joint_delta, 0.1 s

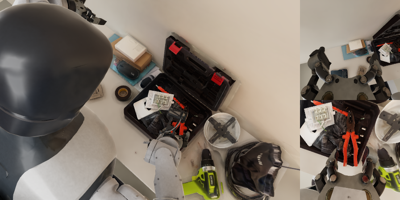R joints -81 -48 50 -126 -64 33 58, 361 -132 96, 61 20 -77, 33 -94 1, 77. L joints 80 -52 -112 -124 38 -6 -77, 457 361 337, 78 -18 -60, -24 -97 -2, 121. Camera -3 -321 1211, 33 29 -90, 67 -74 0

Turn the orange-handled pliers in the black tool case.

R506489489522492497498491
